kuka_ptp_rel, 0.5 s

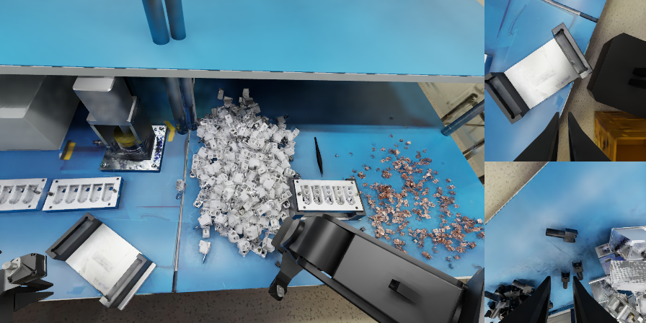R joints -75 28 106 -69 23 61 -7, 515 -232 20, 14 -9 -99, 61 79 2, 23. L joints 56 -47 -65 88 67 -34 -68, 452 205 133, 11 -32 -94, -94 -34 0, 9. Camera 432 -68 553, 50 -10 -86, -7 -99 8

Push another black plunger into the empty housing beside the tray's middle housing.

R: PTP_REL {A1 0.43, A2 -0.35, A3 0.31, A4 0.79, A5 0.22, A6 -0.65, A7 -0.19}
R: GRIP(21.8)
